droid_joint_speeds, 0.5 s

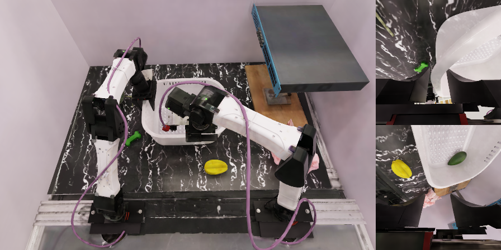R joints 59 108 109 -82 20 -34, 256 -46 212, 38 -6 -92, 93 1 38, 72. L joints -10 133 127 -83 8 -6, 412 213 107, 0 -14 -99, -6 -99 14, 45. Camera -116 24 852, 50 2 -86, 0 -100 -2

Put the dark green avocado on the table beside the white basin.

[-0.39, 0.13, -0.48, 1.12, 0.16, 0.43, 0.16, 0.00, 0.00, 0.00, 0.00, 0.00, 0.00, 0.47]
